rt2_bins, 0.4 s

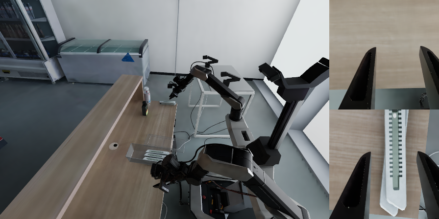R 491 -615 87, 64 5 -76, 7 -100 0, 34. L 500 204 136, 71 -4 -70, -6 -100 0, 33. Camera 422 538 864, 8 -78 -62, -99 -11 0

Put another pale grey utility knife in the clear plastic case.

0 128 127 126 128 128 128 171 128 128 128 128 128 128 174
